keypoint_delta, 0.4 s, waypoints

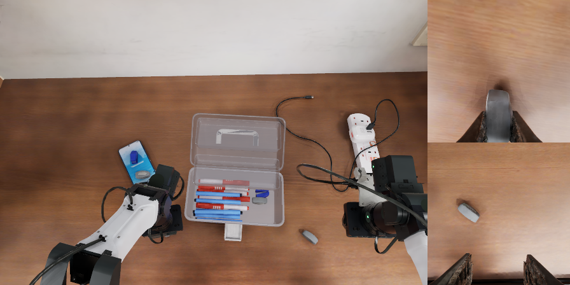R 303 701 150, 0 99 15, 100 0 -3, 38. L -144 859 168, -1 100 -4, 99 1 17, 15. Camera 878, -2 89 45, 100 2 0

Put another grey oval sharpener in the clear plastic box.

R500500500495500502504500502 L520400503485500507515500521
